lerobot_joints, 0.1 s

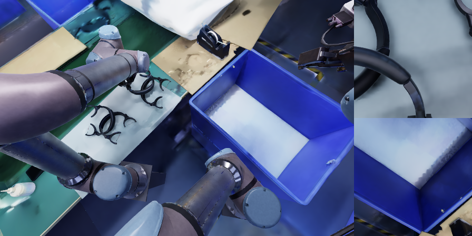R joints 44 -126 110 -95 -70 -40, 376 -320 434, 48 -1 -88, 3 100 0, 87. L joints 87 -74 112 -116 -86 -45, 475 379 66, -20 9 -98, -65 73 20, 11. Camera 63 -19 798, 33 12 -94, 14 -99 -8
{"right_j1.pos": 43.8, "right_j2.pos": -125.6, "right_j3.pos": 109.9, "right_j4.pos": -94.7, "right_j5.pos": -70.5, "right_j6.pos": -40.5, "right_grip.pos": 100, "left_j1.pos": 86.9, "left_j2.pos": -74.2, "left_j3.pos": 112.5, "left_j4.pos": -116.4, "left_j5.pos": -86.0, "left_j6.pos": -44.8, "left_grip.pos": 12}

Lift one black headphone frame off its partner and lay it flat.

{"right_j1.pos": 43.8, "right_j2.pos": -125.6, "right_j3.pos": 109.9, "right_j4.pos": -94.7, "right_j5.pos": -70.5, "right_j6.pos": -40.5, "right_grip.pos": 100, "left_j1.pos": 89.6, "left_j2.pos": -71.6, "left_j3.pos": 108.8, "left_j4.pos": -114.8, "left_j5.pos": -87.1, "left_j6.pos": -33.8, "left_grip.pos": 0}
